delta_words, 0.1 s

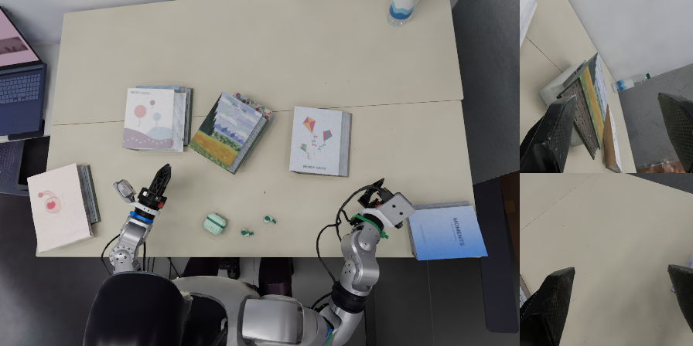R 192 785 102, 55 50 67, 69 18 -70, 66. L -337 736 162, 42 3 91, 36 -92 -14, 59. Camera 870, -15 97 19, 99 15 0

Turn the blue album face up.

R right 22 down 5 near 11 tipnear 10 cw 3 tipright 8 open 1 L right 0 open 1
